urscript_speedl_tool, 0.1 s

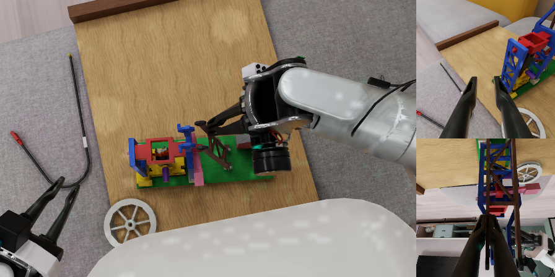R 5 576 130, -63 78 -5, 8 0 -100, 3. L -193 607 53, 41 34 85, 90 0 -43, 18. Camera 781, 0 98 20, 100 0 0

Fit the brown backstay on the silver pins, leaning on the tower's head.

speedl(in_tool([-0.007, 0.001, 0.009, 0.00, 0.04, -0.01]), a=5) # right
rq_move(255) # right
speedl(in_tool([0.000, 0.000, 0.000, 0.00, 0.00, 0.00]), a=5) # left
rq_move(136) # left
